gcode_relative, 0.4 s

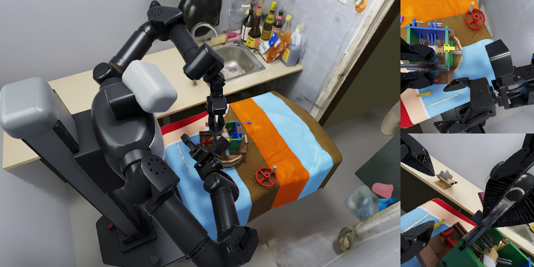R 245 56 181, 4 92 -39, 56 -34 -75, 92. L 351 12 247, -8 -25 -97, -93 35 -1, 10. Camera 32 -555 1146, 23 53 -82, 92 -40 0

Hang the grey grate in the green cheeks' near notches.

T2 G91 G1 X-0.3 Y0.4 Z-3.9 A0.0 B0.0 C0.0 S0.0
